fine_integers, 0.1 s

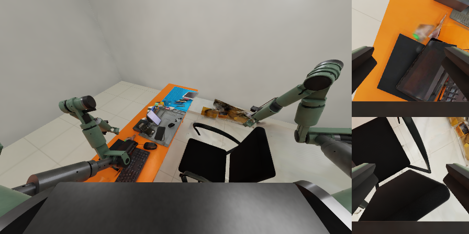R 508 -449 288, 33 0 -94, 61 -76 21, 75. L 497 459 164, 24 1 -97, 1 -100 -1, 75. Base. Camera 104 -1 753, 69 1 -73, 0 -100 -1
50798,-44942,28776,28073,10246,4718,7540,49744,45912,16357,-31089,-83,-3825,7540,0,0,0

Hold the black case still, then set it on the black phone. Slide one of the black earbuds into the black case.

50798,-44942,28776,28073,10246,4718,7540,49744,45912,16357,-31089,-84,-3825,7540,808,567,-37
